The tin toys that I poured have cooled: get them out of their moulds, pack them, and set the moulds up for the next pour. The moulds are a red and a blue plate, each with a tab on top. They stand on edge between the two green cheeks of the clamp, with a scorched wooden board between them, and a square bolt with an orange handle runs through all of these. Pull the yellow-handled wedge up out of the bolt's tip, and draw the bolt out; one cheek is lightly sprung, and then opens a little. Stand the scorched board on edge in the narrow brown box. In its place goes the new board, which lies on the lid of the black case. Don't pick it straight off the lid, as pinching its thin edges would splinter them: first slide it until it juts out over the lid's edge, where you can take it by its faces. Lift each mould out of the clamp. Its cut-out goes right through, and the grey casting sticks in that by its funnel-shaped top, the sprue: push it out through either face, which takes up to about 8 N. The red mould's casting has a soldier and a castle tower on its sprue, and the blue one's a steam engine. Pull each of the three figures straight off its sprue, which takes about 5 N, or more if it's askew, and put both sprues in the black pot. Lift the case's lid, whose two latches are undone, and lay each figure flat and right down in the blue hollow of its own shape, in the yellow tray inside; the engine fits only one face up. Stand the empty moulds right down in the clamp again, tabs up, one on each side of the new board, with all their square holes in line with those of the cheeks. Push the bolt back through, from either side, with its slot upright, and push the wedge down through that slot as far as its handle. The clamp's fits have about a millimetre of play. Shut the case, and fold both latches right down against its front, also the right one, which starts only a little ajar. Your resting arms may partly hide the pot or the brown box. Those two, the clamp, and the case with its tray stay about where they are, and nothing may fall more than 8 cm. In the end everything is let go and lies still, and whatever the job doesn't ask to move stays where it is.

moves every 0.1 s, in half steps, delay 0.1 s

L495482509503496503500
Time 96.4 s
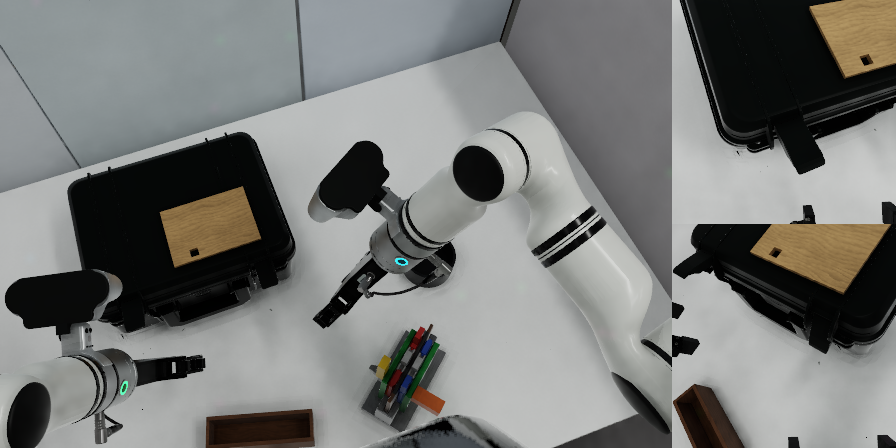C561 R504677319460592498552524582062e570610279 L454681300514593534599484504062e440617219

L490462518505494504500
L485430535510490508500e474486525
L476408544512484513500e470478538
L476412562516486516500
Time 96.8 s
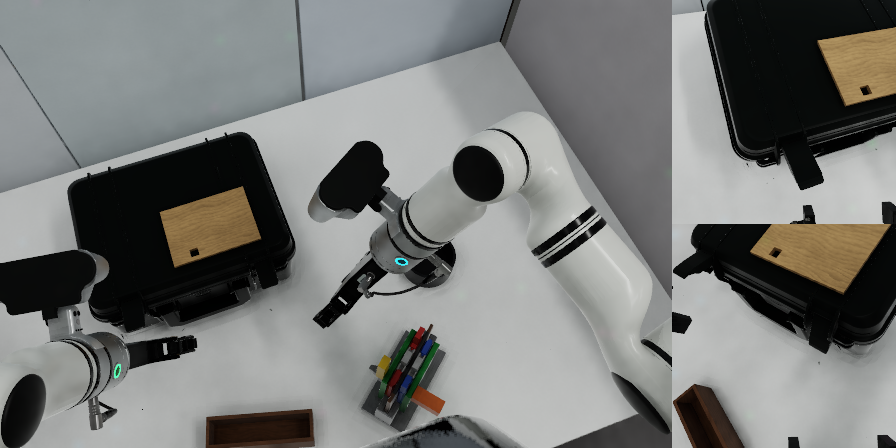C561 R504677319460592498552524582062e570610279 L451669306506591541599488512062e439615224

L484424571516484514500
L495448581515484512500
L505470589516486510500e504474561
L513494600514488509500e508470562
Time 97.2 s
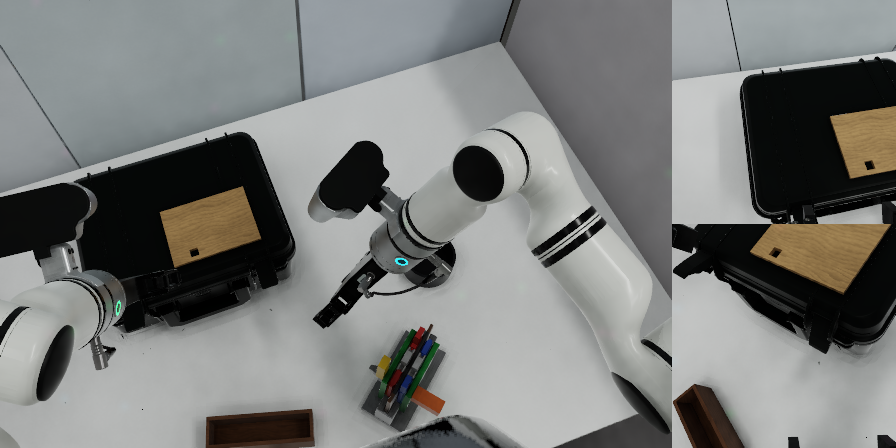C561 R504677319460592498552524582062e570610279 L449658322493586550597494524062e440611236

L513506608512490513500
L523518616513490511500
L530526621514490509500
L525526604511490506500e546450574
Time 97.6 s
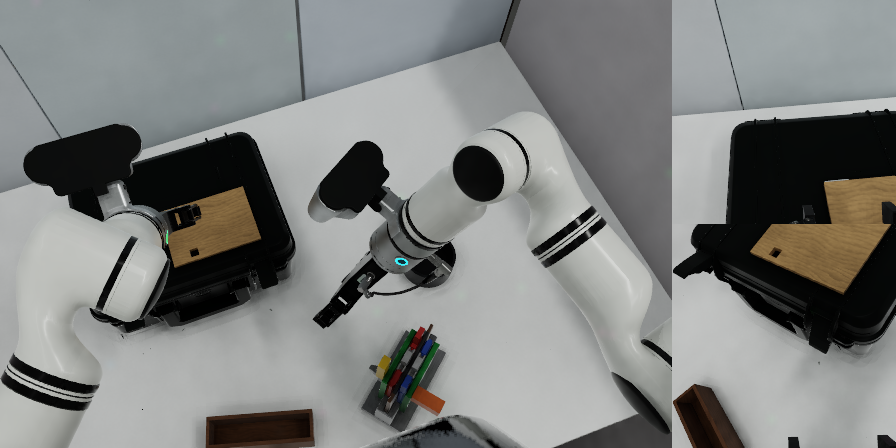C561 R504677319460592498552524582062e570610279 L452662345481580557594499533062e447605249

L522522588509494505500e544444567
L510520561506498506500
L511526534504498506500
L508530513
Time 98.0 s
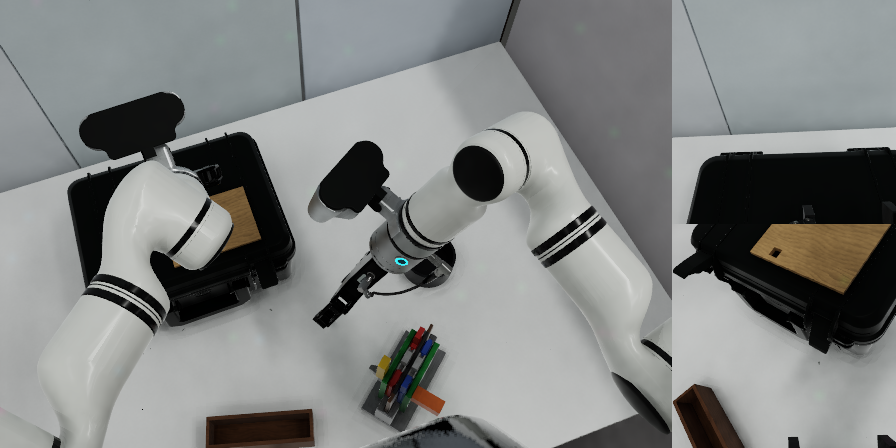C561 R504677319460592498552524582062e570610279 L454667358477577559593500537062e455598258

L507530505
L502518501e499494504
L502504501e492494504
L499496504
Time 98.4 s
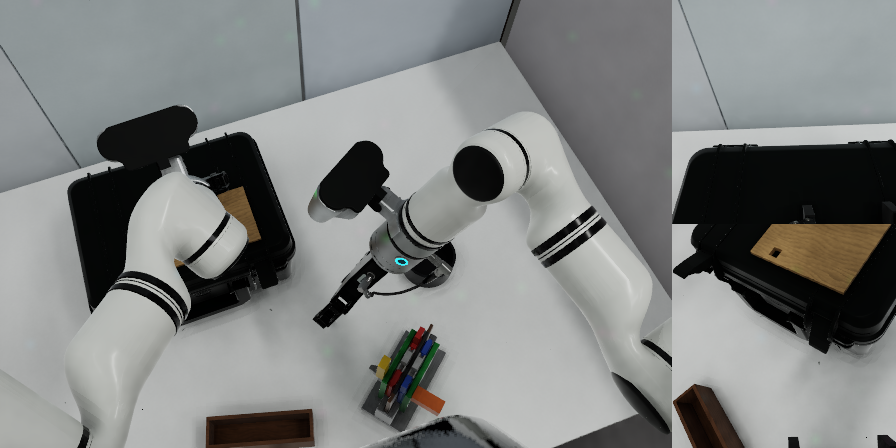C561 R504677319460592498552524582062e570610279 L455671358476577559593500537062e459596260

hold
hold
hold
L500502500
L500504500
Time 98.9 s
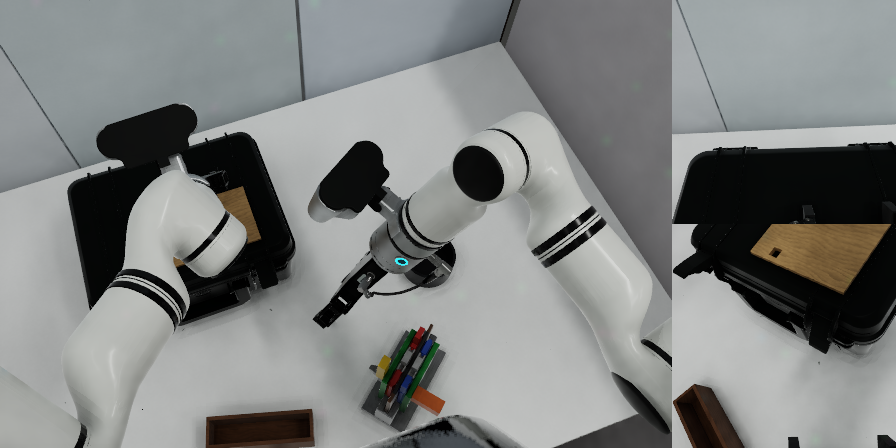C561 R504677319460592498552524582062e570610279 L455671359476577560593500537062e458595261

L500508500
L502508501
L504506499
L504506499e492496504
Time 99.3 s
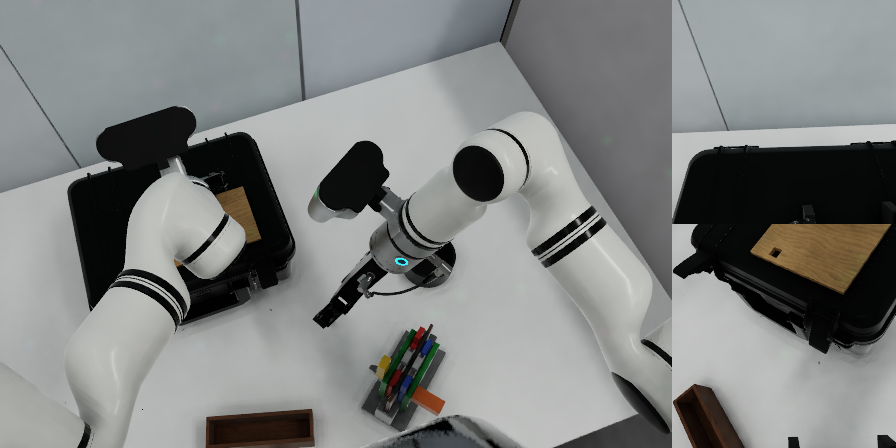C561 R504677319460592498552524582062e570610279 L454672359476576560593500537062e459595261

L503508499e492494504
L501510498499502497500
L500500500500500500500
L500500500
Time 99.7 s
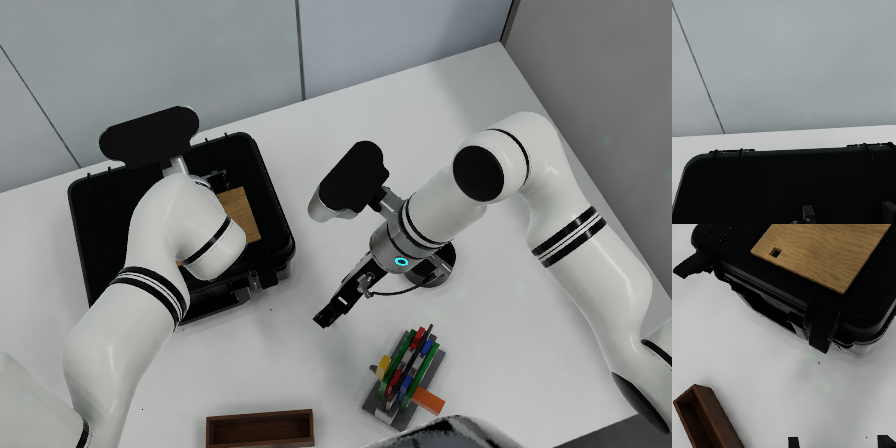C561 R504677319460592498552524582062e570610279 L455672360476576561593500536062e458594262

hold
hold
L504502499
L504502499
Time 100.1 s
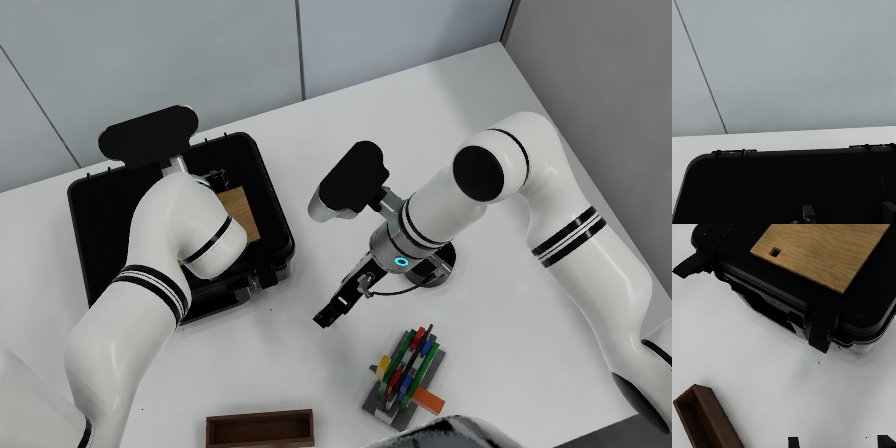C561 R504677319460592498552524582062e570610279 L454672360476576560593501537062e459594262

hold
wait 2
R500480500500500500492 L503500492499502497500
R500460500500500500492 L505498487
R499436504502500501482 L503500484
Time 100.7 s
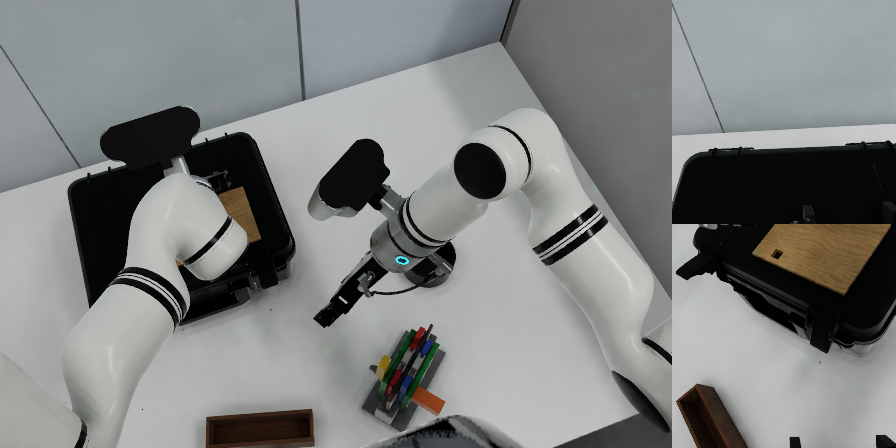C561 R504675318460592497552525582058e570610280 L456672359477576560593500536062e458595261

R501424503500500500486e513476534 L500500483
R501438503500498500486e513476534 L501500479
R502456505503498499492 L500500475e471504492
R501478503503500499495 L502500469e469504491
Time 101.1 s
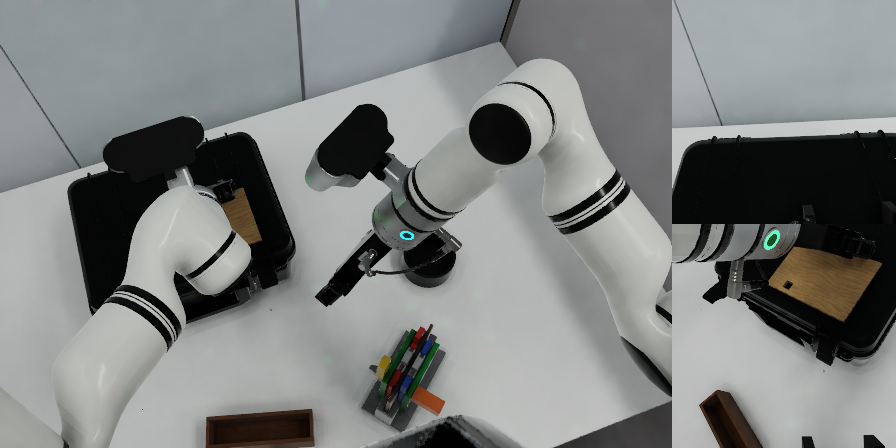C561 R504662319460592497552525582040e571606285 L458672355478576561593499535062e454597258

R499492502 L504502465
L503504467
L502506471
L501506473
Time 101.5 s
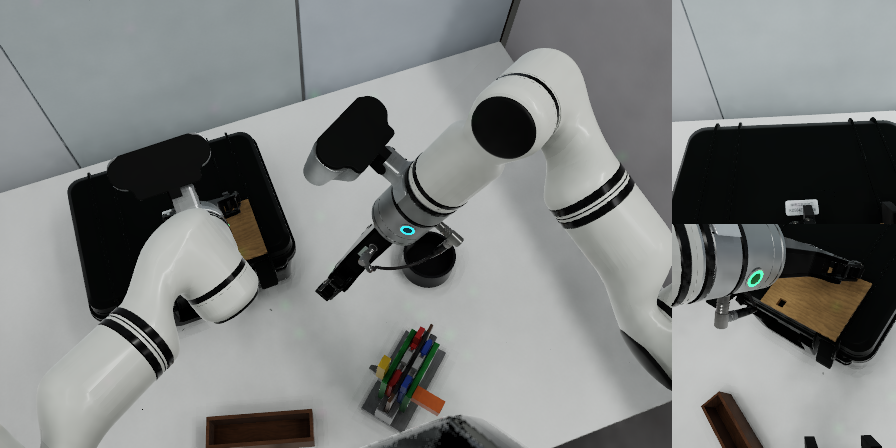C561 R504660319460592498552524582037e572606286 L460671350478576561594499535062e449599256

Re510494508 L500508475e482496498
Re510494508 L498508482e484492503
L496508488
L495508490
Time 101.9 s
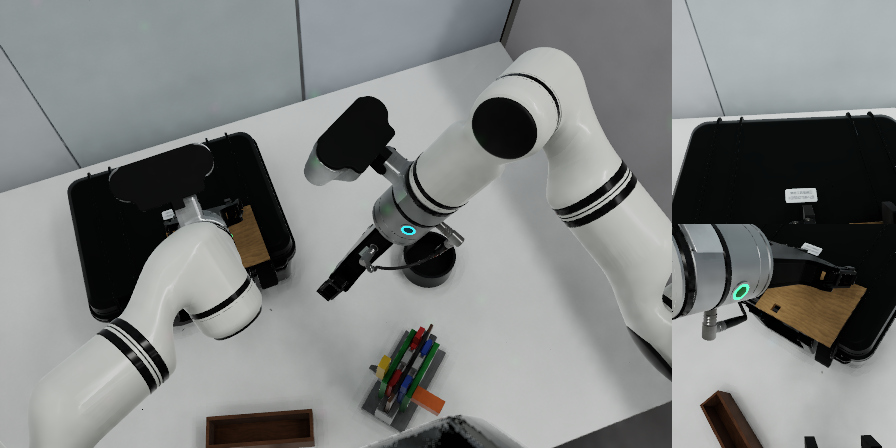C561 R504660319460592498552524582037e572605286 L461671348478576562594499535062e448599256

L495508490
L495508490
L495508490
L494508492
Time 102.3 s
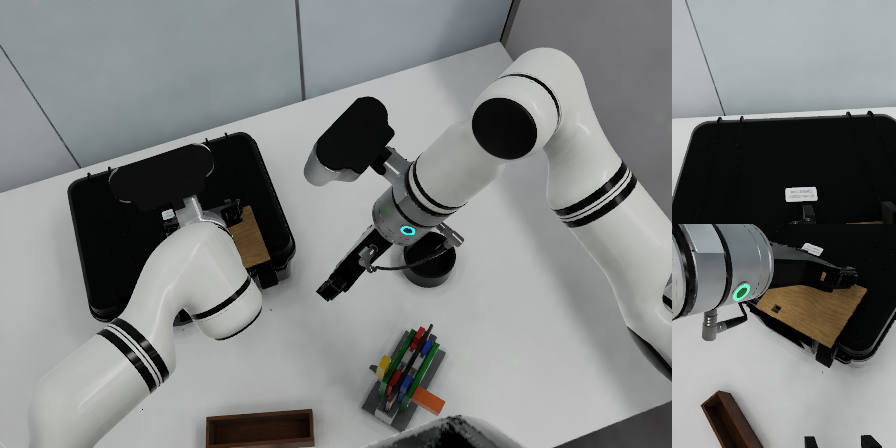C561 R504660319460592498552524582037e573605286 L461671347478576561594499535062e447599256

L494508492
R504498499508486503500 L497508484
R507496498517470506500 L500508477
R512492496531452509500 L498508480
R517490495543440511500 L496510488
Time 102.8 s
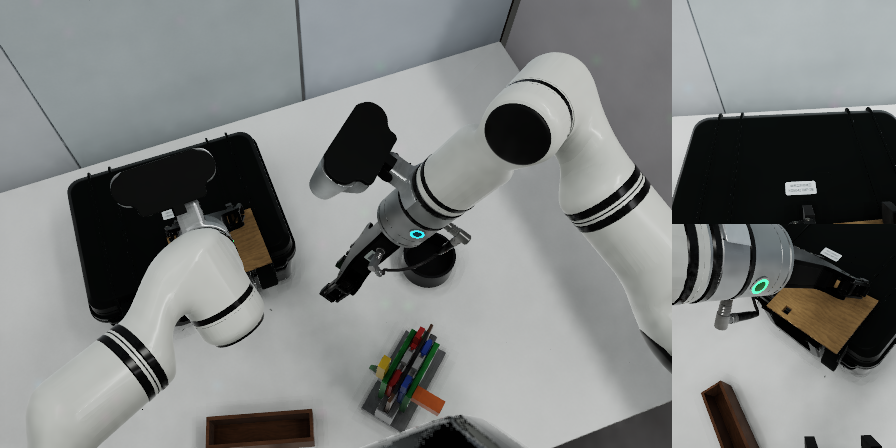C561 R505659318456590501530514594037e578606284 L461671345478576561594500535062e447599255

R519492494548436508500 L494510492e491488507
R521492495550436507500 L494508492e490484509
R521490495554436504500 L494508492
R524492493554440502500 L494508492
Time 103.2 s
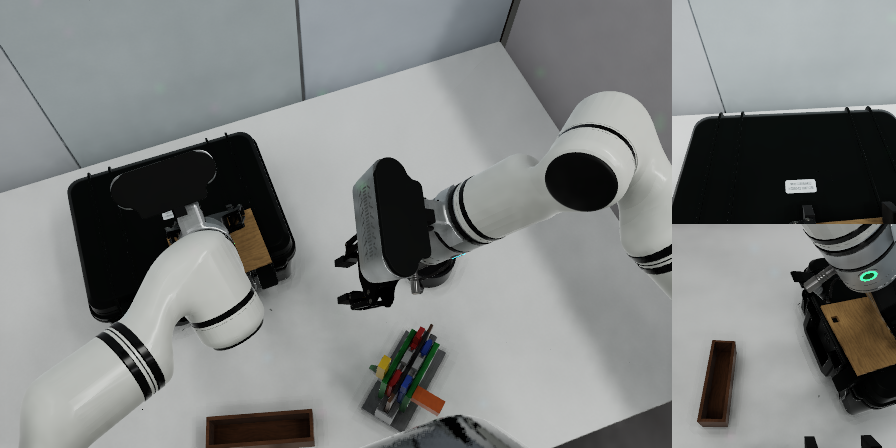C561 R508657317448585511481476595037e590606277 L461671345478576561594499535062e446598256

R523496489555440500500 L494510492
R524502487558442497500 L494510492
R525506483559444495500 L494508492
R528510482559444495500 L494508492e493488508
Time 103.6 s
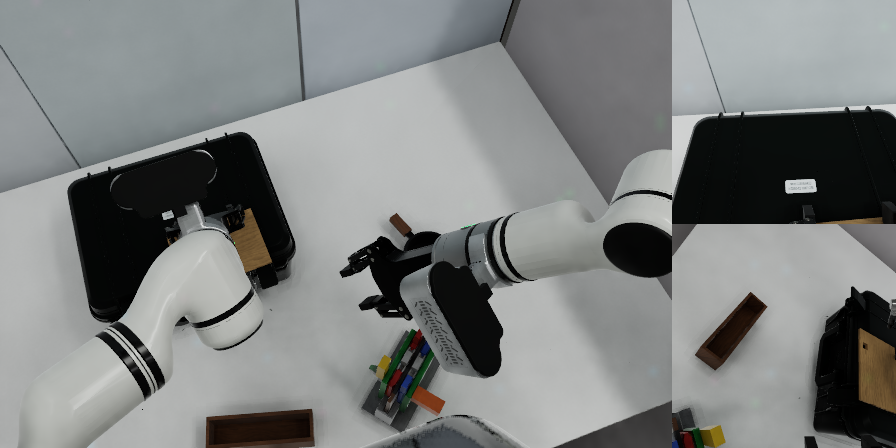C561 R511656314441578522443441557037e603603267 L461671345478576561594499535062e446597257

R531516479560446492500 L494508492e493486508
R530518475560448492500 L494508492
R530522470563448490500 L494510492
R534526470563450488500 L494510492
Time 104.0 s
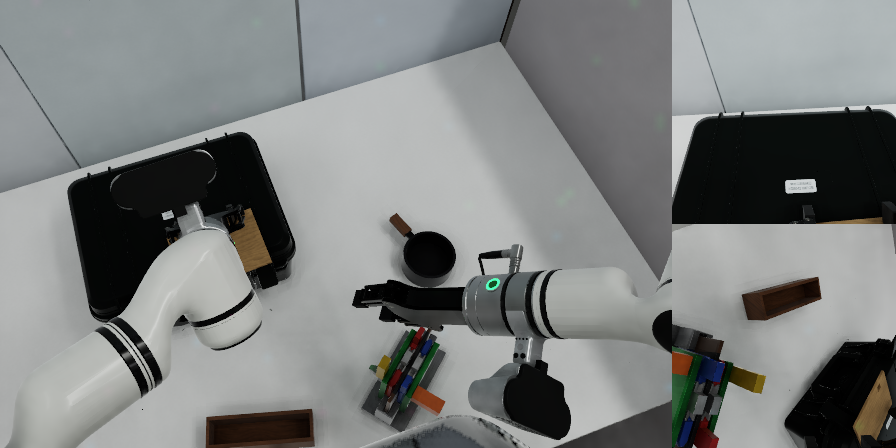C561 R515659309434569530427432496037e614597255 L461671345478576561594499535062e445596257

R538534465564452487500 L494508492
R538536465567454485500 L494508492
R539536463568458482500 L494508492e495488507
R536534464571458480500 L494508492e495488507
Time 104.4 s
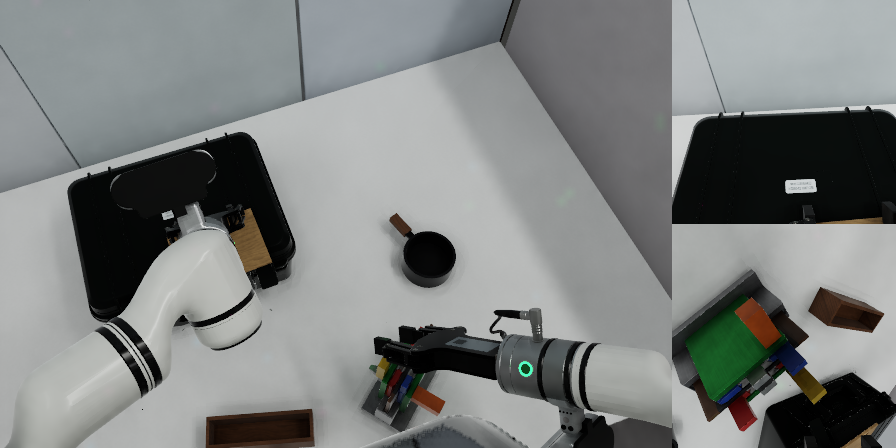C561 R522666301429559538432457441037e621589248 L461671345478576561594499535062e445595258

R529530466564464482500 L494508492
R526526469557468484500 L494510492
R515518476540478489500 L494510492
R508514484526488492500 L494508492
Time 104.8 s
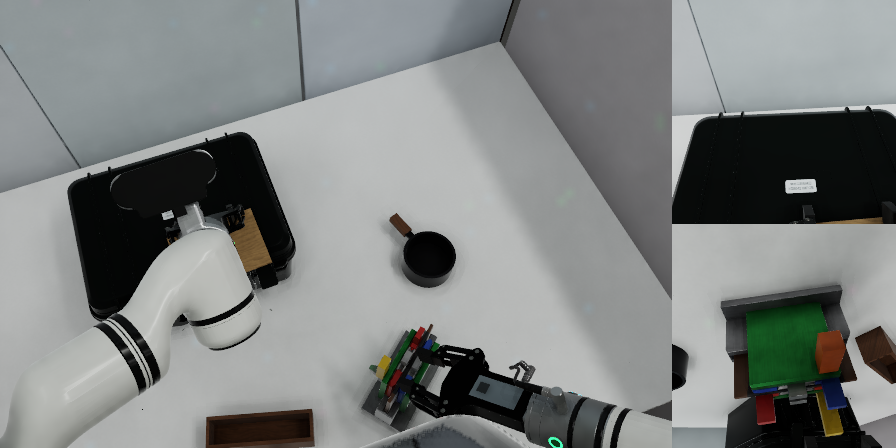C561 R527671294426552543446494416037e622588242 L461671345478576561594499535062e445594258

R501506492514494496500 L494508492
R501502498 L494508492
L494508492
L494508492
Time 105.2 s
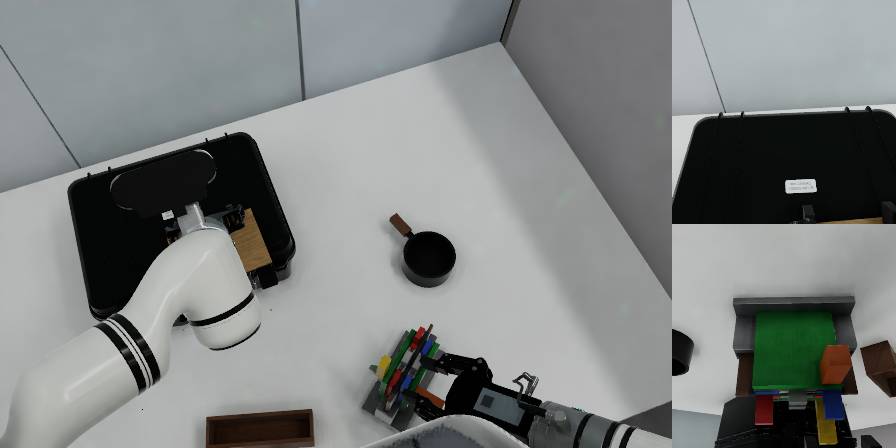C561 R528672293426550544449500414037e620590240 L461671345478576561594499535062e444594259

L494508492
L494508492
L494508492
L494508492
R487508508 L494496494
R473518516 L493482495
R465520520 L492464499
R466520518 L492448506501504503500
R472516513 L486454485504516512494
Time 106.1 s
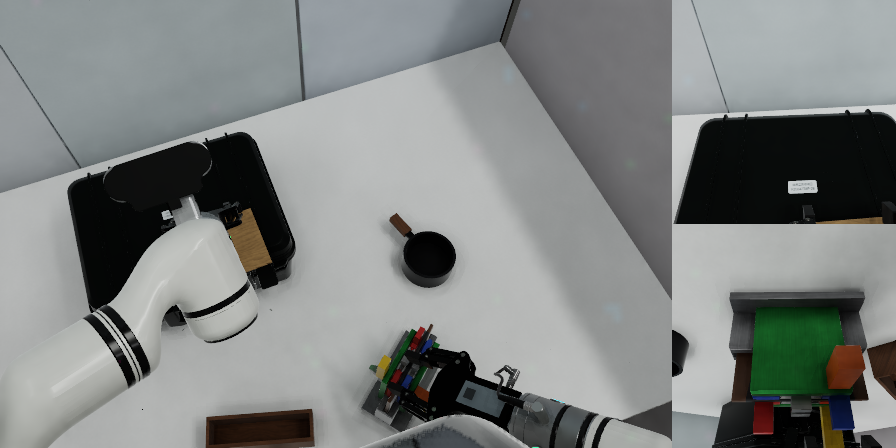C561 R522675297426550545449501414037e617594242 L461665345478577560594500534062e440592258

R479512512 L481462464505526521494
R489506507 L473466433507538534487
R496502501 L467458420512548544490
R498502499498502499469 L467464412511550553483
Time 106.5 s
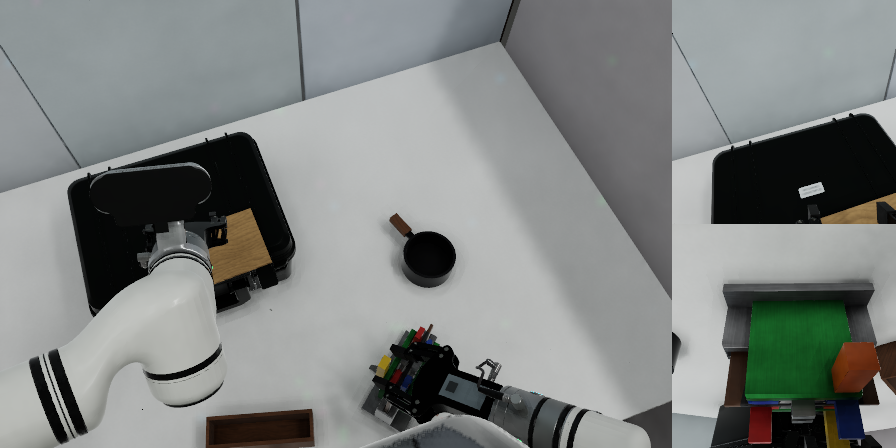C561 R520677298426550545449500414037e615597243 L458657333480568571598520508049e429589253

R500502500498502499469 L467466414512550555488
R498500499499500502481 L479482427514548558485e459518441
R501502498500500500491 L483498439515544560491e473536438
R501502498500500500491 L498522451514542558495
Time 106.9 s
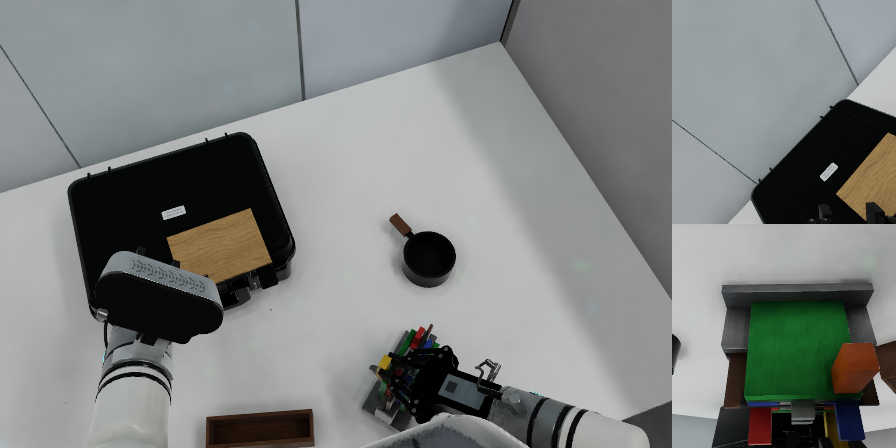C561 R519677298426550545448500414015e615597243 L453652318482552584577560480030e420592241

R501502498500500500491 L504534465515542560500
R500500500 L511556476516536563500e522586383
L516570484516532563500e545580403
L518566491512526555500
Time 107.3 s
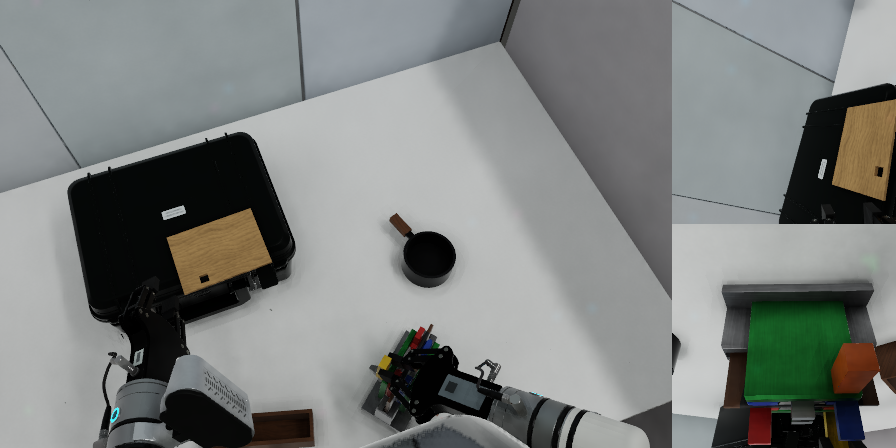C561 R519677298426550545448500414015e615597242 L456662314487533593534590472030e423605224

L513556494512520551500
L514538496511514536500e548536472
L512530496507510524500
L503512499504504512500
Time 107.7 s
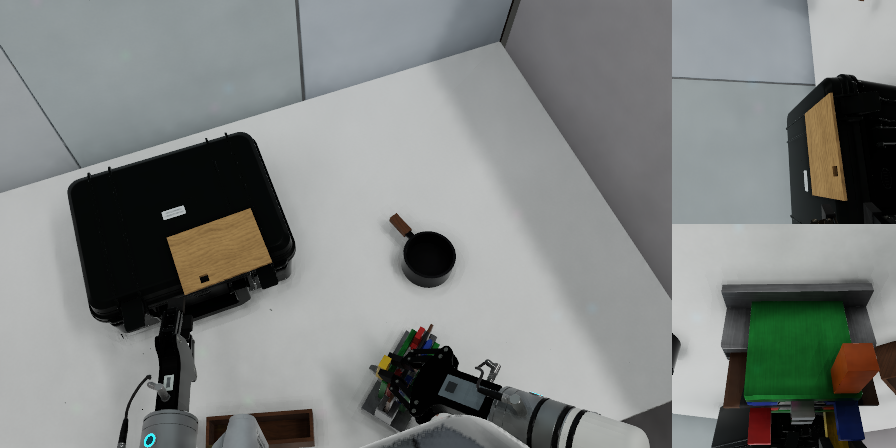C561 R519677298426550545448500414015e615597242 L458671314490523597505597477030e431613218

L503502499
hold
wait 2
R500488500 L500504513500498500500
R500476500 L498508529500496500500
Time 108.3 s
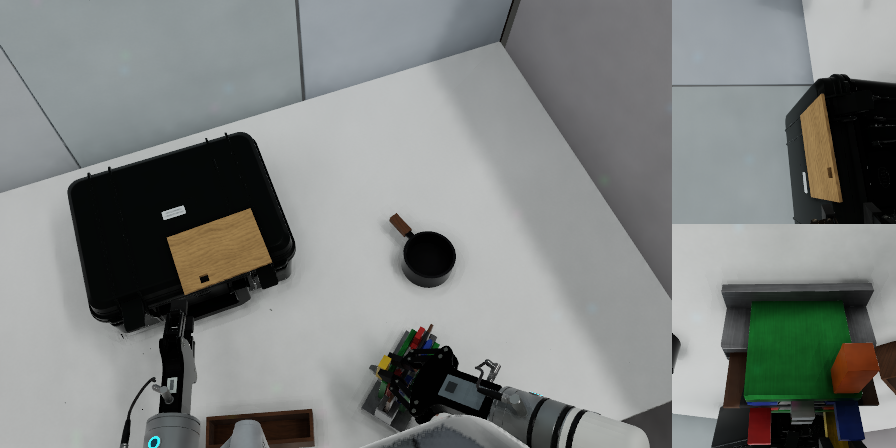C561 R519676298426550545449500414015e616596242 L458672314489523597503597477030e434614218

R500464500 L497508539
R500456500 L497508539500496500500e529512502
R502442501 L497508533e526514492
R504434499 L498508525
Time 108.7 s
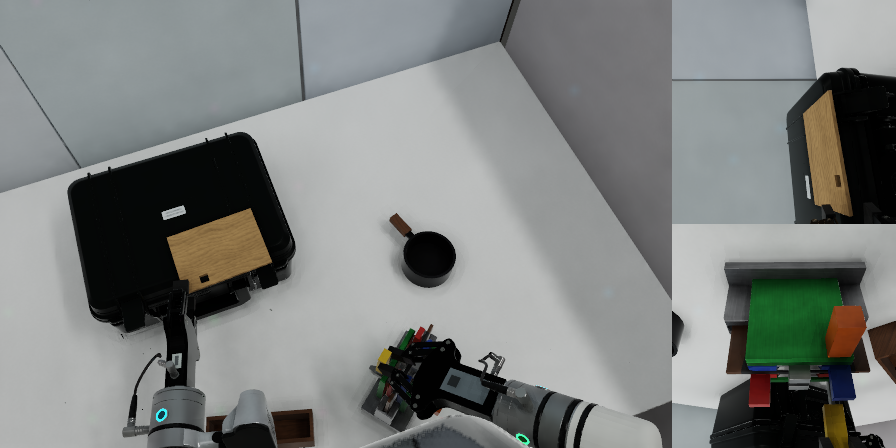C561 R519669298426550545449500414015e618593241 L457673321487523597503597478030e438616220

R515438501491502501490 L497506516
R528450504485504501490 L499500510
R549454507476508502490 L501496504e506506483
R562456509464512504490 L499492504e504506476
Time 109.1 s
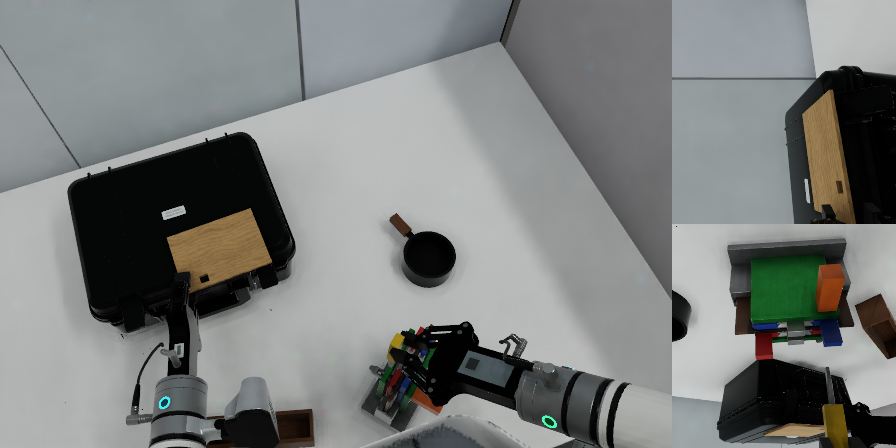C561 R524655299426553542445488417015e625580245 L457673324487523597503597478030e440617220

R566474506454514503490 L500492500500500500488
R560488504448518503490 L500490500500500500488
R548500502451518500490 L496488499500500500485
R539506503456518497490 L494488498500500500491
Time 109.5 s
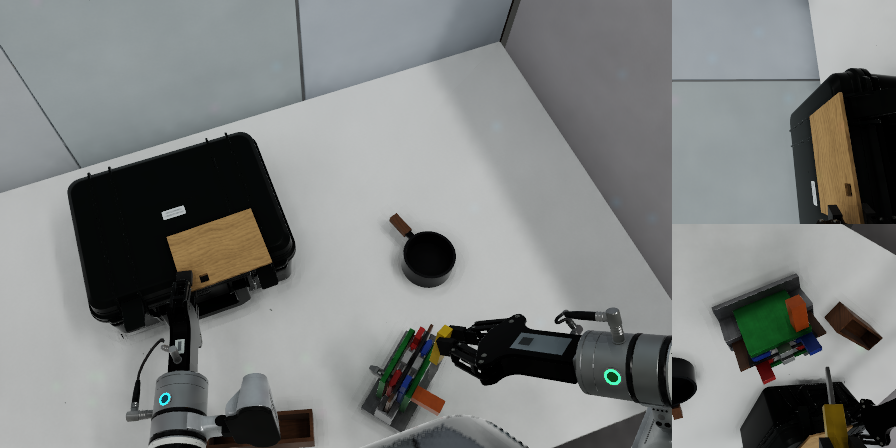C561 R536653298429564529435458437015e628560262 L458671324487522597503597478015e440617217

R534514501456520499490 L494486498500500500486
R531518502454522499490 L496486501498498499490
R530522506450524497490 L496492501e501502485
R525524507448524497490 L496500499e505502487
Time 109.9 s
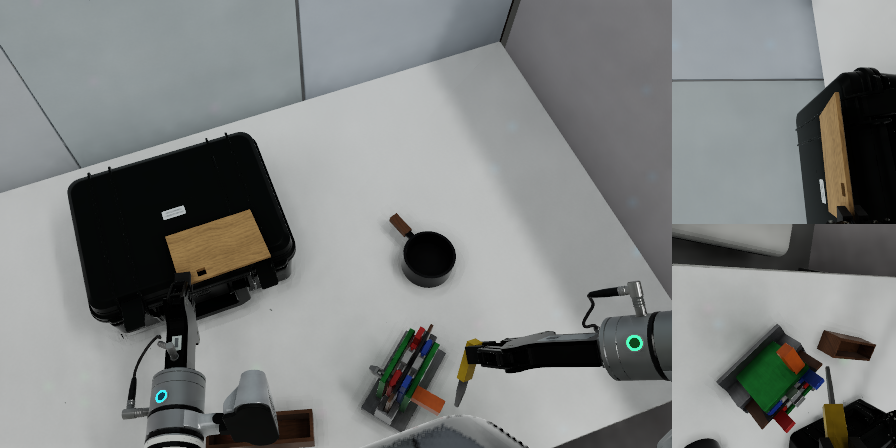C561 R544659296435574515425440473015e623549279 L457668324487523596503597477005e438617216

R521526505451526493490 L496502499
R524534493449528488490
R526542488450528486490
R526544488448530484490
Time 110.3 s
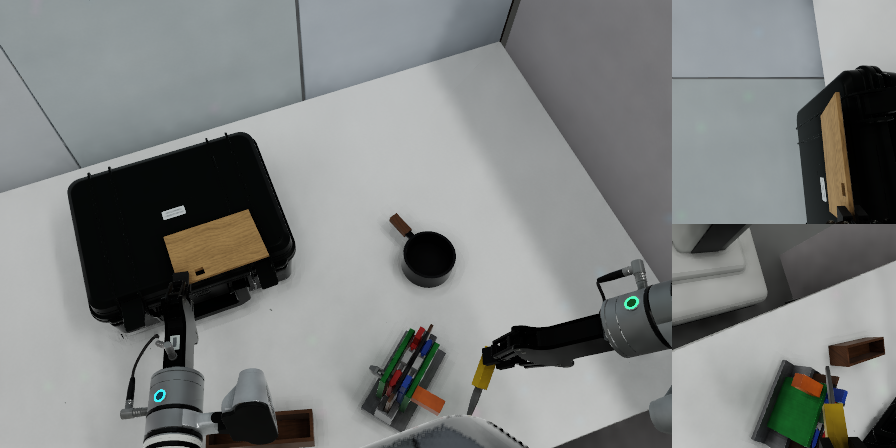C561 R548664296440580502420441510015e617547287 L457668324486523596503597477005e439617215

R520546486453528483490
R514546484457526483490
R509550482459526483490
R505554480457528483490
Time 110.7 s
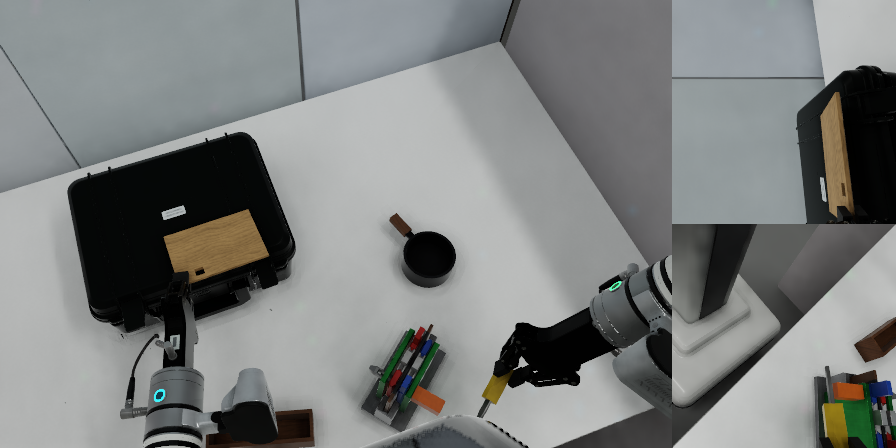C561 R554675294451586485422465552015e611555293 L457668324486523596504597477005e439617215

R492570476460526482490
R478584473464524481490
R468590470470520483490
R466590469476516485490
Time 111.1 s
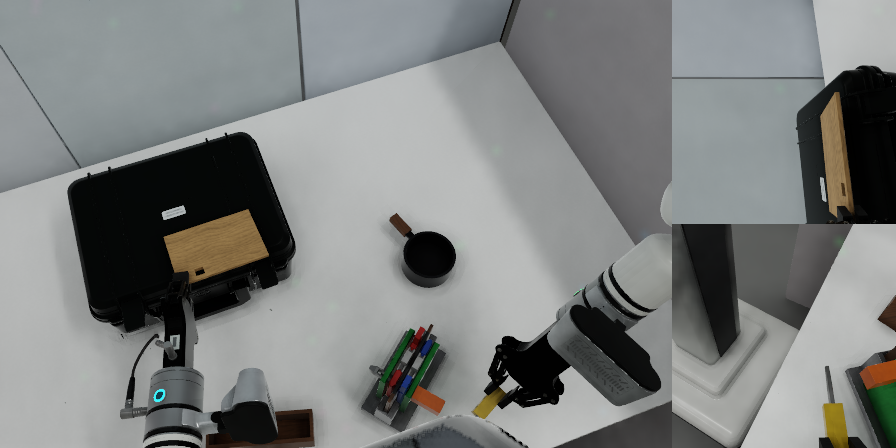C561 R552691290460587472433492574015e604569297 L457668324486523596504597477005e439617215

R473574475486508493490
R483560481494502498490
R491542488
R493528489e498542476
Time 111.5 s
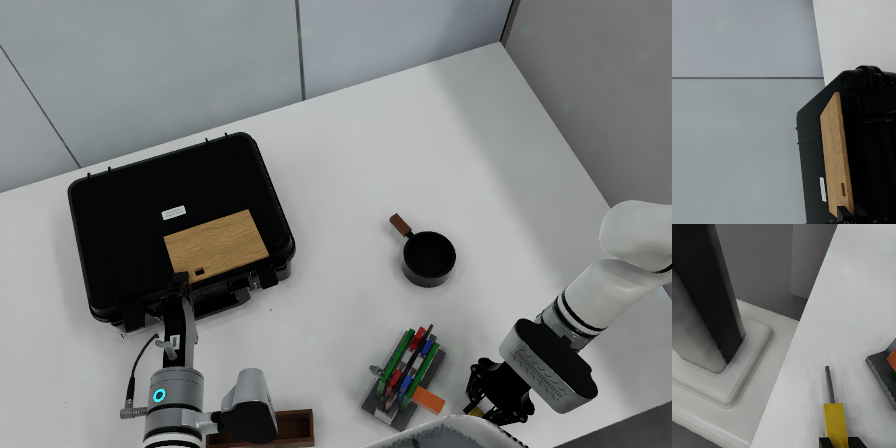C561 R550703288462587469436499577015e597582297 L457668324486523596504597477005e439617214

R494512494e505528480
R502506488
R498500493
R497500497
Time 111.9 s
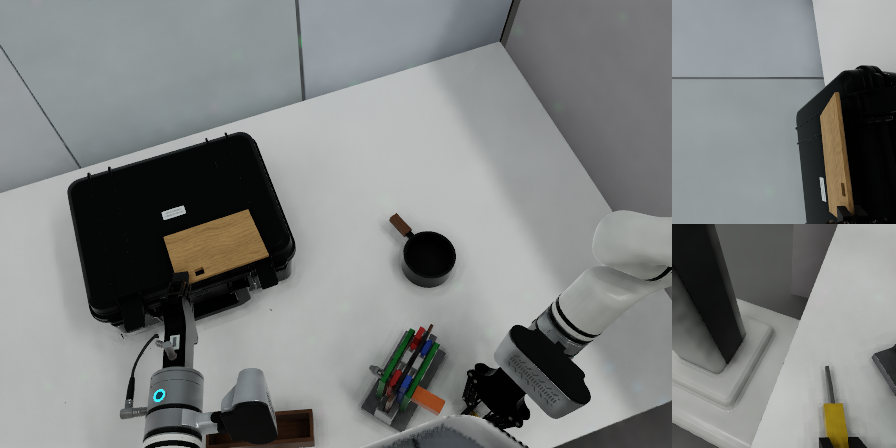C561 R549705288462587469436500577015e597586294 L457668324486523596504597477005e439617214

R497500497
R497500497
hold
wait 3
R500500500499500502517 L500482494
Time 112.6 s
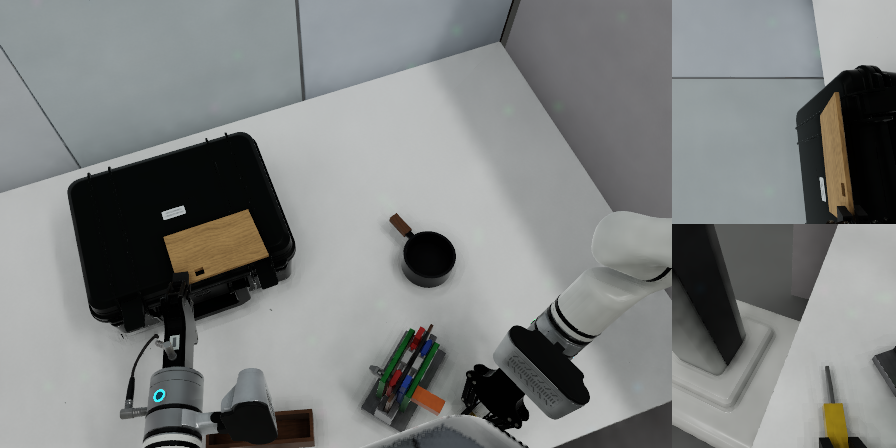C561 R549705287462587468436500577015e597586294 L457668324486523596504597477005e438617213

R500500500499500502517 L502462488
R501500498498500499514 L501452490495500490497
L500452494488500481497
Re512510485 L494460500478496467497
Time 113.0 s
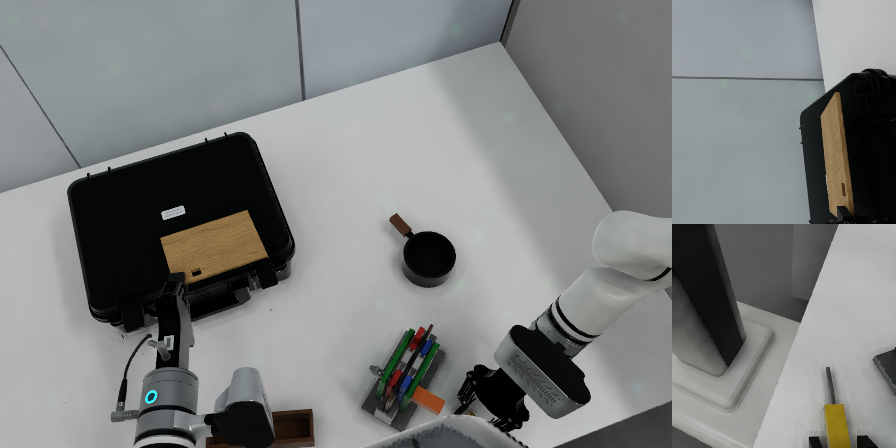C561 R549705287462586468436500577031e598587294 L457662322488530595508595471005e432614211

Re516514480 L492468504467494456497
R515486501 L494468506464492453497
R515466512 L494468506463488455497
R512450519500510494500 L495468507461486461497
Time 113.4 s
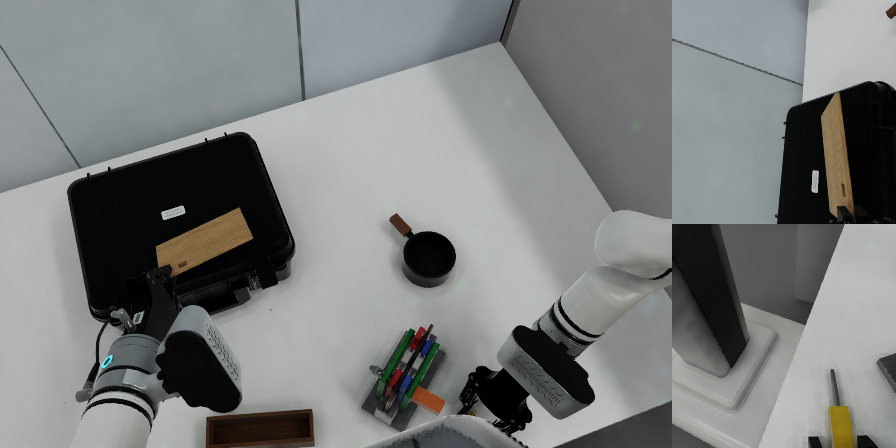C561 R550702287462586467435501576031e600584293 L454658321496558582540576449005e420603217

R510444514500516487500 L495468509460486464497
R497438503500528475500e522422523 L493466508459484466497
R484432497500540464500e489404543 L490466509458480468497
R468426493503546463500 L490468509458476470497e494426570
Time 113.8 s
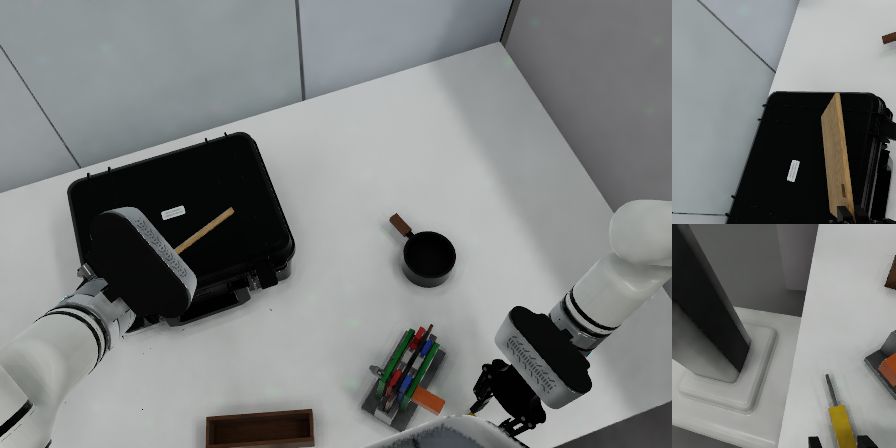C561 R552692283471591469456516588031e602572298 L453654321505581559564543436005e412587233

R460420501508552460500e452416545 L491468507457476472497e509440565
R446426509511560457505e442448539 L494472504457476476497
R437432516515570452505e427474538 L494472506457474478497
R425444537522578449500e406504539 L498478506465480485497
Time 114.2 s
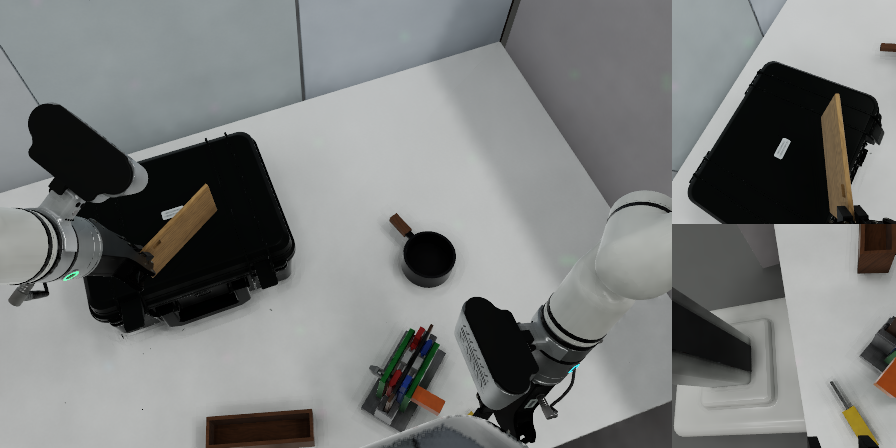C561 R549682279487595472489527596035e593563305 L450649321513594532581509442005e414575246

R410456562529584447500e381530536 L503484503476486489497
R408470574536580453500e376544528 L504492499489494496497
R408480574534570463500e378548516 L502496501
R426488554526544480500e413540505 L504500499
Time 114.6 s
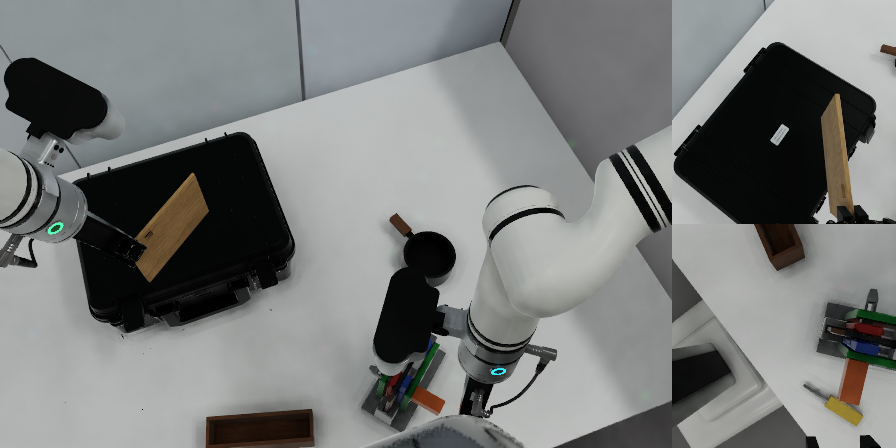C561 R539677286509599486543508590035e578566309 L450647322515596523585499447005e418571252

R448494534517522493500
R468496525511512500500
R470496524509506505500
R473496522508504507500
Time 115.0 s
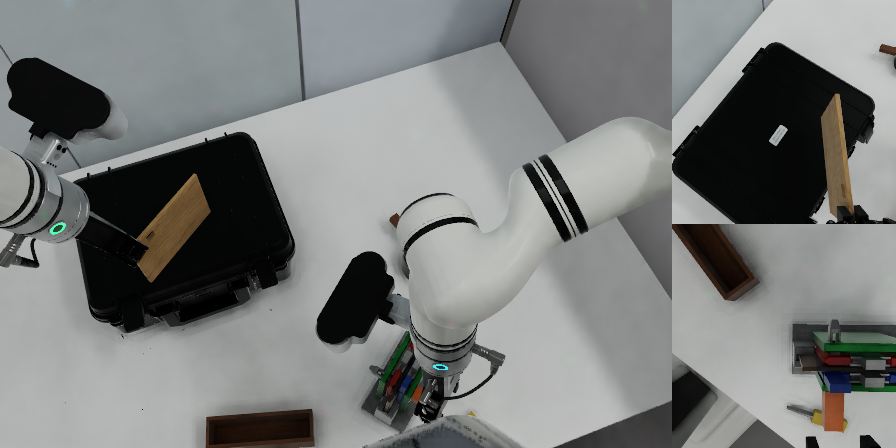C561 R536677288515598490551501586035e569569310 L450647322515596523585499447005e418571253

R473496522506504506500
R473496522506504506500
R473496522508504507500
R485498514505502504500
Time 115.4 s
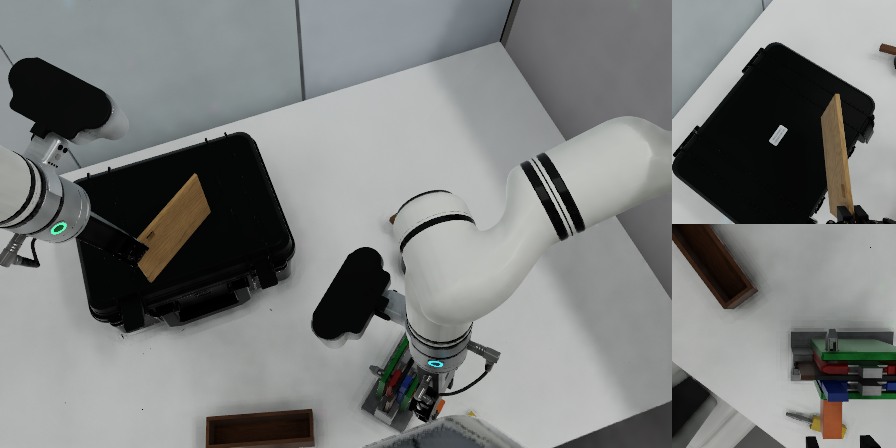C561 R533677290513599492551500586035e568570310 L450647322515596523585500447005e418571253

R492498506
R494498504
R497500503
hold
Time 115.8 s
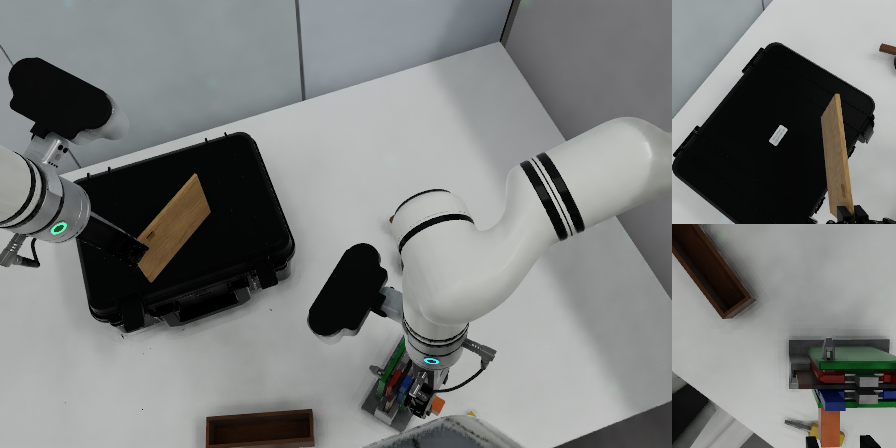C561 R533677290512599493551500586035e569570310 L450647322515596523585500447005e418571253

hold
hold
R502518501
R502536501
R503544497
